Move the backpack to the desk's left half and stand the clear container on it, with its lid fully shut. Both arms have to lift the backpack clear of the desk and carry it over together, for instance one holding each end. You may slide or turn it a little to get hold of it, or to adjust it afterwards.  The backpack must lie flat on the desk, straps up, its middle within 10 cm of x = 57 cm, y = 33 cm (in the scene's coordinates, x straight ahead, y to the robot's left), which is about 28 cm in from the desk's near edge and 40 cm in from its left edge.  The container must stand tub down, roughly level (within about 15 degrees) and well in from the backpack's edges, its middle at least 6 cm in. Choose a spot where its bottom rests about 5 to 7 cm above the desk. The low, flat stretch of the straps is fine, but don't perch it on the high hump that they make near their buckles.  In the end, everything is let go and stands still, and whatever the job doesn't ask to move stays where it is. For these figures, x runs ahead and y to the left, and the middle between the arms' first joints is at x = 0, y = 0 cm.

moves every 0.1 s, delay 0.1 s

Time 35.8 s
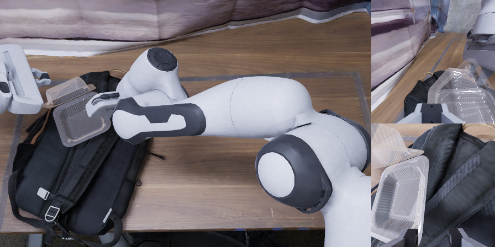C561 R453753395454589501582542539031e551657323 L412732411574557536544500410000e379659281

R506493496 L504500502
R505494497 L504500501
R505494497 L504500501
R506494497 L504500502
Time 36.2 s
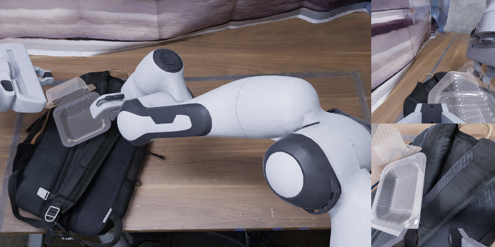C561 R456752394453589501582542539031e554654322 L414731411574557536544500410000e379659282

R506493496 L504500502
R503495498 L503501501
R500496499
R499496501
